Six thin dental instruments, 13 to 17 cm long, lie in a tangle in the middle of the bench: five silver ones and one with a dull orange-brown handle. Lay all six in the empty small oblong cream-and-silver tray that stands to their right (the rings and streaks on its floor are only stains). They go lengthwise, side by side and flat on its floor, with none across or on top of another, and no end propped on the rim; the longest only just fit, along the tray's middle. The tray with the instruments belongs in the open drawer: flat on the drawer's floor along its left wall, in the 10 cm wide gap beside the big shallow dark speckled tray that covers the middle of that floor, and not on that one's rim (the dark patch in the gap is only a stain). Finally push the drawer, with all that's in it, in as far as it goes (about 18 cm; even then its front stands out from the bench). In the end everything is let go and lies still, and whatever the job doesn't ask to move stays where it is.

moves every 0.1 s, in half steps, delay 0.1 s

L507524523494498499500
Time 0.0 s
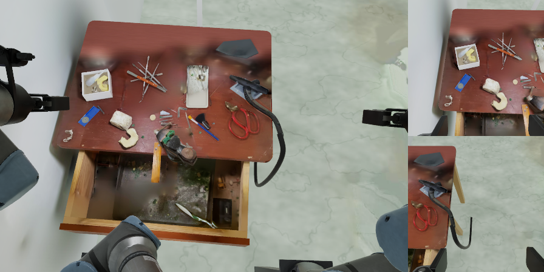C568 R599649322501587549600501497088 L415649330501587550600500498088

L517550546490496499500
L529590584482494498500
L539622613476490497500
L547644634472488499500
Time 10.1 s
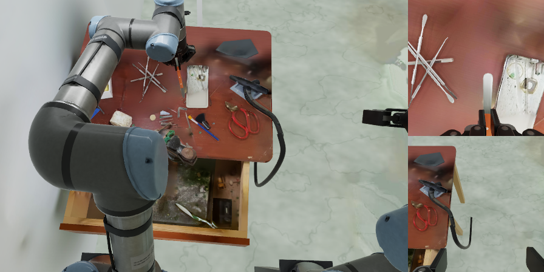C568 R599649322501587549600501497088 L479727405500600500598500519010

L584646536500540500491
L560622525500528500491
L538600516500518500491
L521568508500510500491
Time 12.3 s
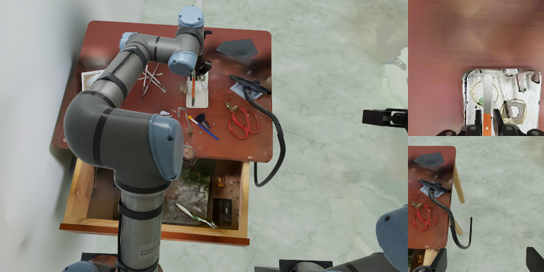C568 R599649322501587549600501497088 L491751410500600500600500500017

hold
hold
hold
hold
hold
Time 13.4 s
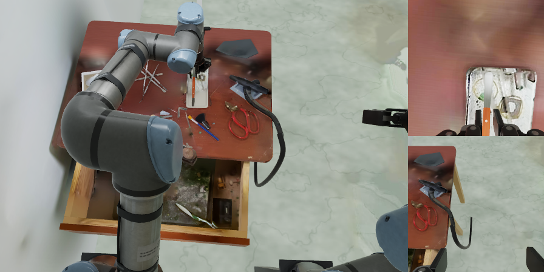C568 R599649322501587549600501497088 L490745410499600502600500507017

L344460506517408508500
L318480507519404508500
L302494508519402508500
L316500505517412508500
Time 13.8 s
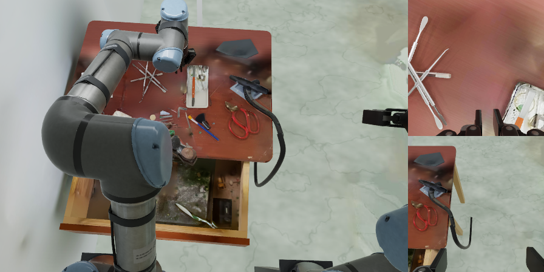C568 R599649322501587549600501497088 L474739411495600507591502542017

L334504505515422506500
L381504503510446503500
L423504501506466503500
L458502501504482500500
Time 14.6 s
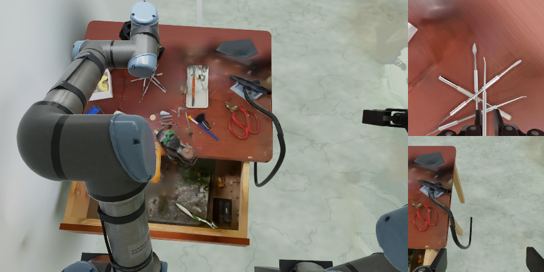C568 R599649322501587549600501497088 L451739412488599512568500573017

hold
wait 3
L490514513
L477526524500502502500
L475536527
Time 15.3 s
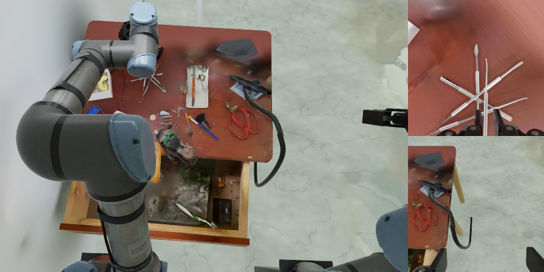C568 R599649322501587549600501497088 L450739412488599512568500574017

L475544527
L482544520
L486544513
L491534507
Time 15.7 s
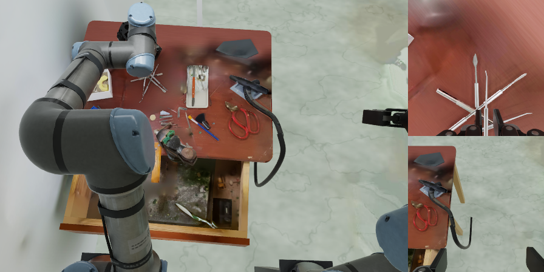C568 R599649322501587549600501497088 L447744415487598512568500573017

L495524506
L498516502
L498510500
L500508500
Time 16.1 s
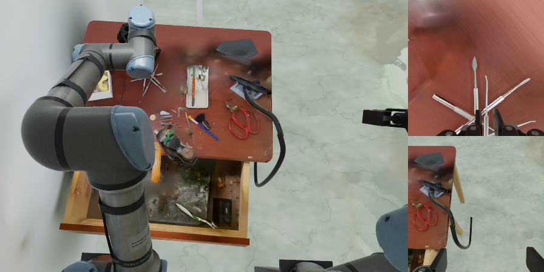C568 R599649322501587549600501497088 L447746416487598512568500573017

L500506500
L500506500500500500484
L500504500500500500484
L500502500500500500484
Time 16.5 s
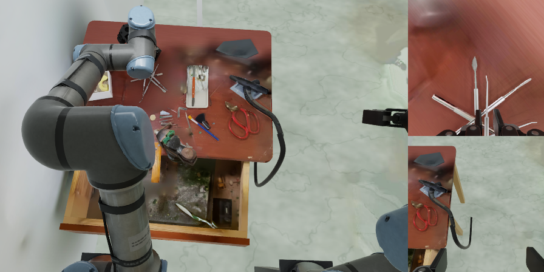C568 R599649322501587549600501497088 L447747416487598512568500573017

hold
L500500500500500500493
hold
hold
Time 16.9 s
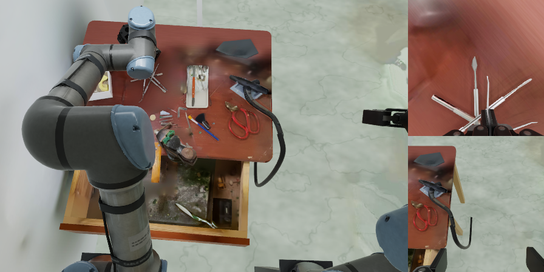C568 R599649322501587549600501497088 L446747416487598512568500573005

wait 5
L500476500500506500496
L500452498498510500496
L534422482493534495496
L568396466487556492496
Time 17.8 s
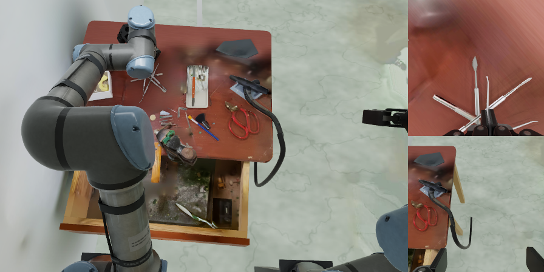C568 R599649322501587549600501497088 L447746416487599511570501572005

L613390442481578488496
L652392423478592485496
L658406419478590485496
L654418421479584488496
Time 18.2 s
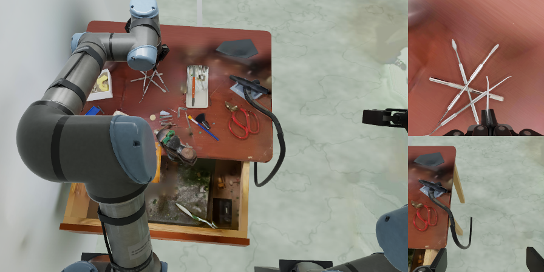C568 R599649322501587549600501497088 L458734410494600507587502549005

L613442440485560490496
L575460460491538495496
L543476477496522498496
L523486489498510498496
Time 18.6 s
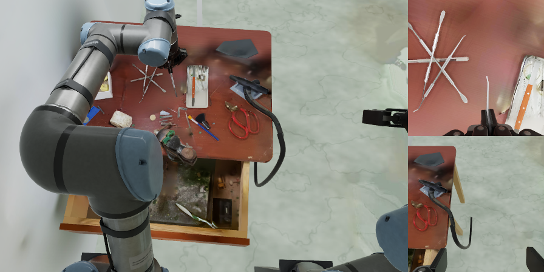C568 R599649322501587549600501497088 L472727402499600500597501524005

L513490495
L508492499
L504494500
L502496500
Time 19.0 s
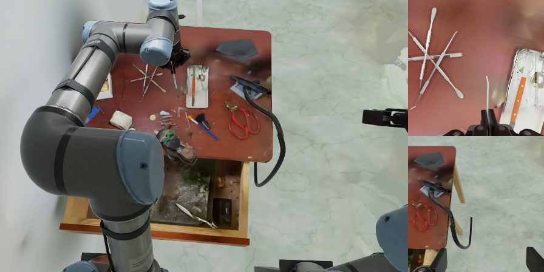C568 R599649322501587549600501497088 L474726401500600500598500520005

hold
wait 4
L517524512500508500496
L534548520500514500496
L562584535500528500496
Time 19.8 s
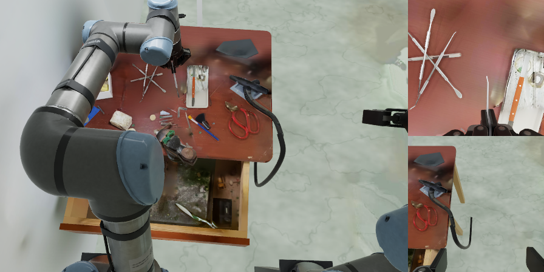C568 R599649322501587549600501497088 L475725401500600500598500520005

L587614548500536500496
L583620546500536500496
L574618541500530500496
L551600528500520500496
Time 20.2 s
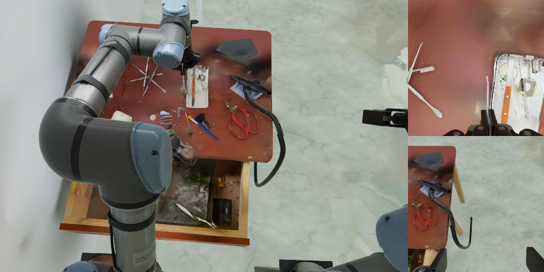C568 R599649322501587549600501497088 L483736406500600500600500508005

L532582516500512500496
L517556508500508500496
L510536503
L506522501
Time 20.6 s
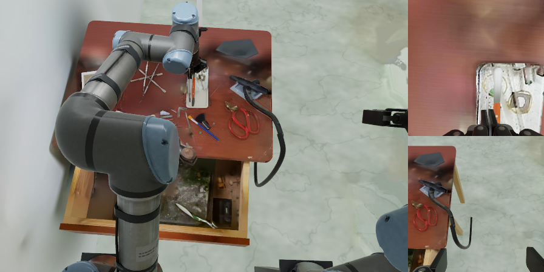C568 R599649322501587549600501497088 L488746409500600501600500501005

L502514498
L502510498
L500506498
L500504498
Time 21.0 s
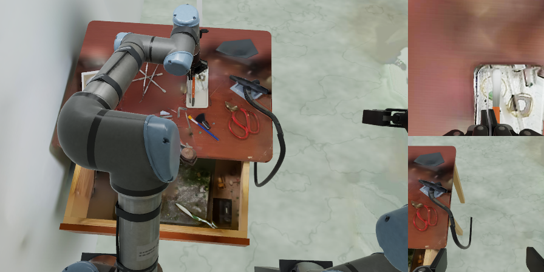C568 R599649322501587549600501497088 L488748409500600501600500500005

hold
hold
hold
hold
L500498500500500500514
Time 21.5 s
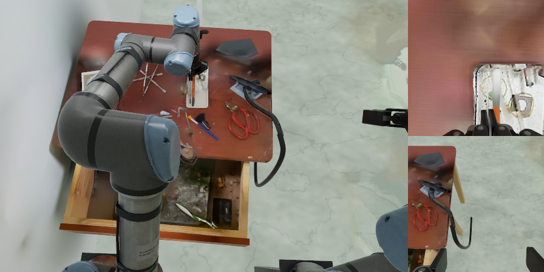C568 R599649322501587549600501497088 L489749409500600500600500500005

L500498500500500500506
L500498500500500500506
L500498500500500500506
hold
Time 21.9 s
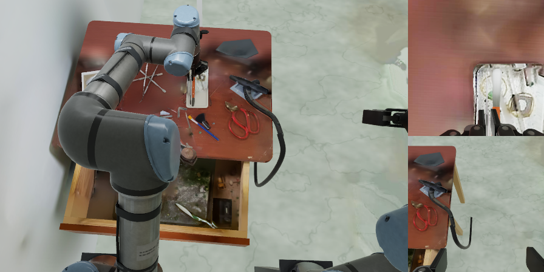C568 R599649322501587549600501497088 L489749409500600500600500500012

hold
hold
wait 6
L500472502
L498444502502500500500
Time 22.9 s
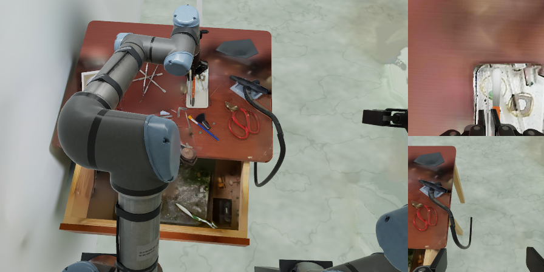C568 R599649322501587549600501497088 L489748409500600500600500500011

L452438511506504501500
L407442520510506501500
L360460528512508499500
L327480533514508500500
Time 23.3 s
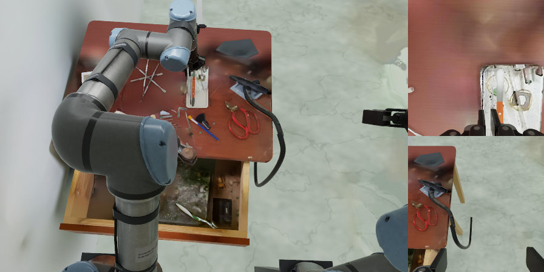C568 R599649322501587549600501497088 L484742410500600503600500498011

L311494537514508500506
L302502538516508500506
L319506534514508500506
L338506530512508499506
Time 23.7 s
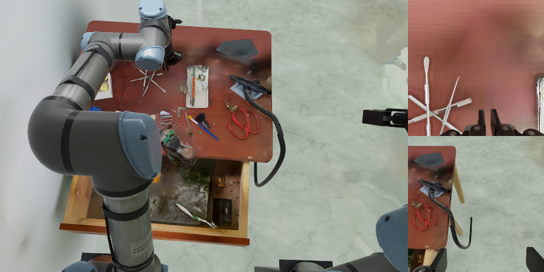C568 R599649322501587549600501497088 L463740415501600509600500495013

L385506521508506501500
L426504512
L459504505
L480504502
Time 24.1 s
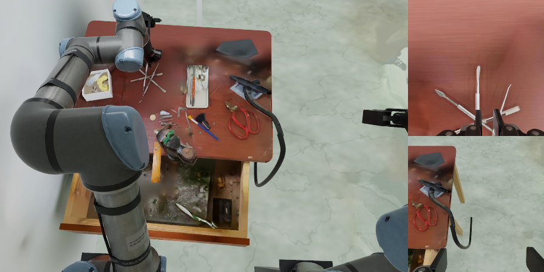C568 R599649322501587549600501497088 L448740418501599513600500492017

L490504501
L494502499
L496502500
hold
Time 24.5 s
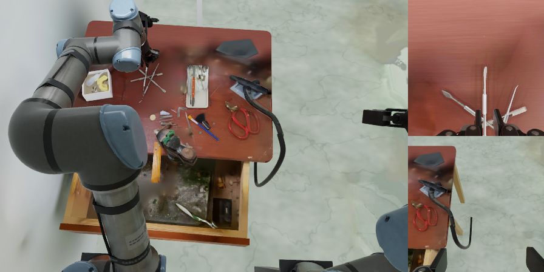C568 R599649322501587549600501497088 L446740418501599513600500492017

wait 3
L503516512
L503530527
L505538531
L505542531
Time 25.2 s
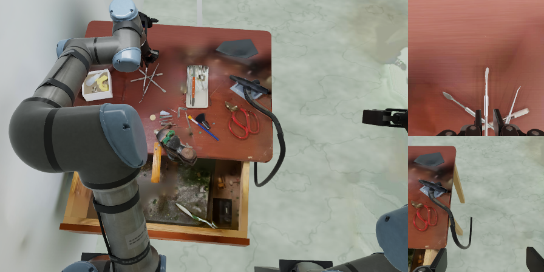C568 R599649322501587549600501497088 L445742419501599513600500492017

L503540523
L504540515
L503530508
L504520504
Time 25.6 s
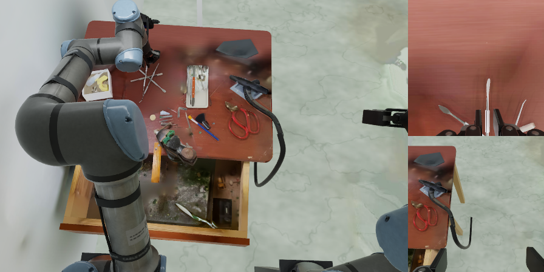C568 R599649322501587549600501497088 L446747422501599513600500492017

L502512502
L502506502
L502504500
hold
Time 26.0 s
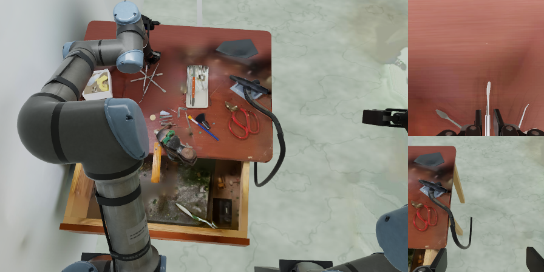C568 R599649322501587549600501497088 L446749422501599513600500492017

L500500500500500498484
L500498500500500498484
L500498500500500498484
hold
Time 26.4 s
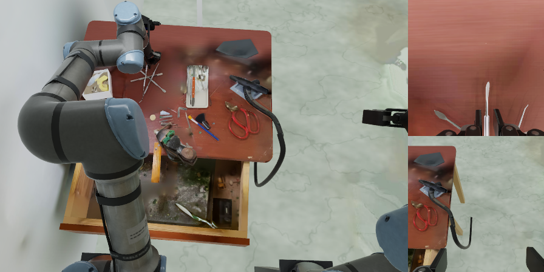C568 R599649322501587549600501497088 L446749422501599513600500492012

L498498500500500500493
hold
hold
hold
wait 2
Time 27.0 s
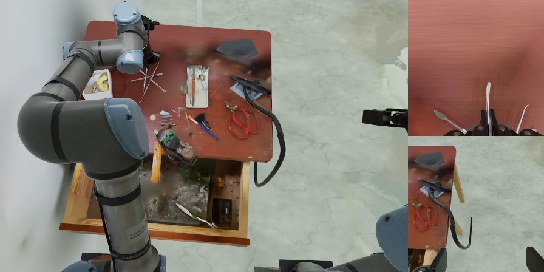C568 R599649322501587549600501497088 L446749422502599513600500492005

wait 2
L500482500
L502464500
L518434486496496500496
L533410472492494501496
L567406443488492501496
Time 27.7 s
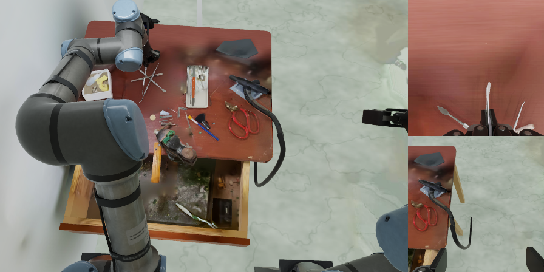C568 R599649322501587549600501497088 L446745422501599512600500492005

L596408418486490500496
L616414399484490500496
L630420386484490500496
L621434391484492500496
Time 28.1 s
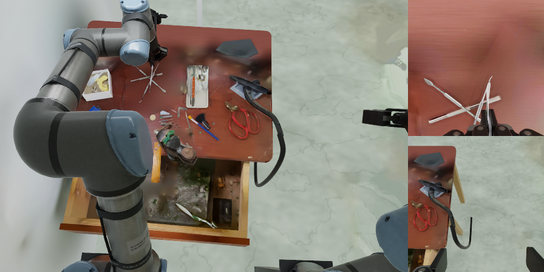C568 R599649322501587549600501497088 L456734413501600507600500496005

L610444400486492500496
L579460428490494501496
L552476454494496501496
L529488475
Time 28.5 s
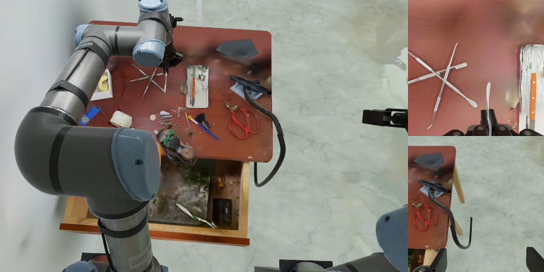C568 R599649322501587549600501497088 L469727402500600501600500499005

L514494487
L507498495
L504500496
hold
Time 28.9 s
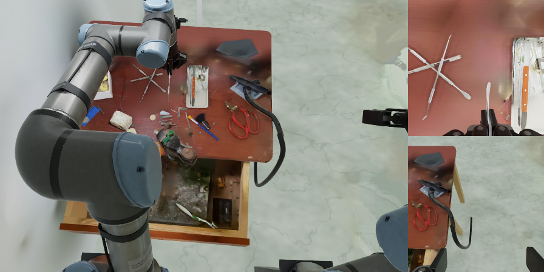C568 R599649322501587549600501497088 L472725400500600500600500500005

hold
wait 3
L521516512
L542532521
L580560539
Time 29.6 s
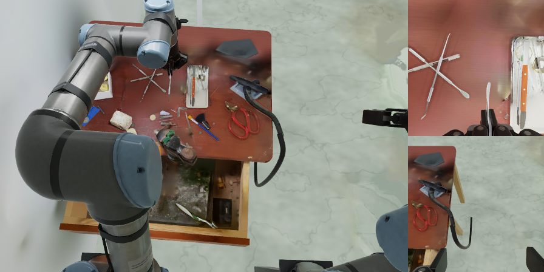C568 R599649322501587549600501497088 L473726399500600500600500500005

L610582555
L630598563
L641606568
L622604558
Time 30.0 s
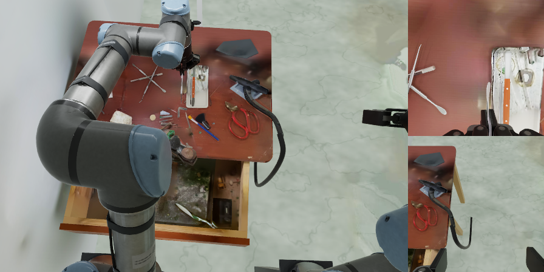C568 R599649322501587549600501497088 L484734405500600500600500500005

L599598546
L567584530
L540570519
L521548510
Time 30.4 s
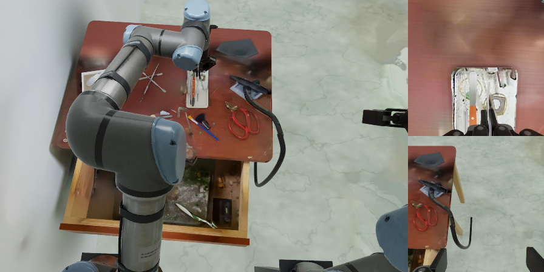C568 R599649322501587549600501497088 L496745411500600500600500500005

L511532505
L506518503
L504510502
L502506502
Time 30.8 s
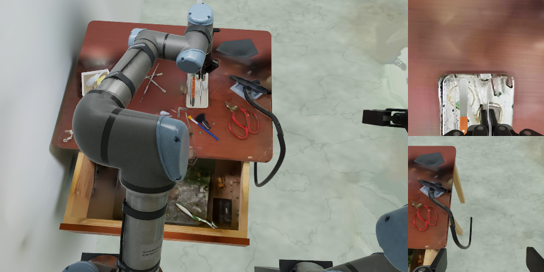C568 R599649322501587549600501497088 L498750412500600500600500500005

L502504502
hold
hold
hold
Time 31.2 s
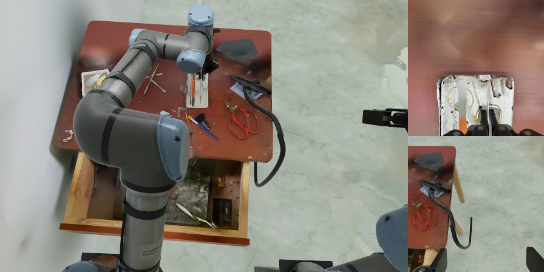C568 R599649322501587549600501497088 L498750412500600500600500500005

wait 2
L500500498500500500514
L498500498500500500506
L498500498500500500506
L498500498500500500506
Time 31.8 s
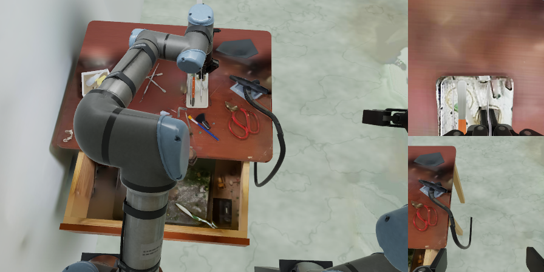C568 R599649322501587549600501497088 L499750412500600500600500500008

hold
hold
hold
hold
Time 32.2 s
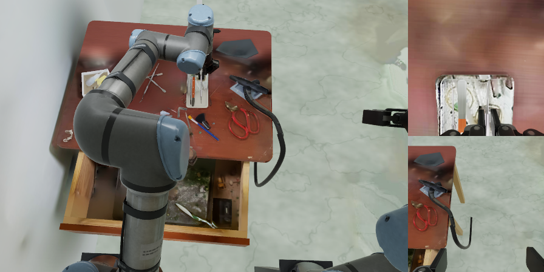C568 R599649322501587549600501497088 L498750412500600500600500500011

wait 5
L494468499502504500500
L488434499502508498500
L434434482506518499500
L379446468508528499500
L332468453510536497500
L301486445510540497500
